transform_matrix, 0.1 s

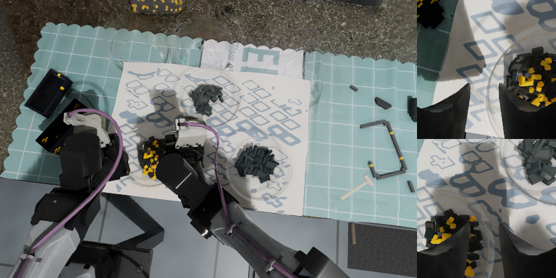R 305 92 71, 81 34 -48, 27 -94 -21, 35. L 252 235 59, 64 8 -76, 27 -96 12, 34. Camera 157 -1 771, 23 3 -97, 12 -99 0
right matrix: 0.522 0.274 0.807 0.305 -0.039 -0.938 0.344 0.092 0.852 -0.211 -0.480 0.071; gripper: 0.035
left matrix: 0.721 0.268 0.639 0.252 0.281 -0.956 0.084 0.235 0.633 0.119 -0.765 0.059; gripper: 0.034

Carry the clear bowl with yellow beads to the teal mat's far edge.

right matrix: 0.531 0.269 0.803 0.302 -0.026 -0.942 0.333 0.087 0.847 -0.198 -0.493 0.062; gripper: 0.034
left matrix: 0.728 0.269 0.630 0.253 0.281 -0.956 0.084 0.235 0.625 0.116 -0.772 0.056
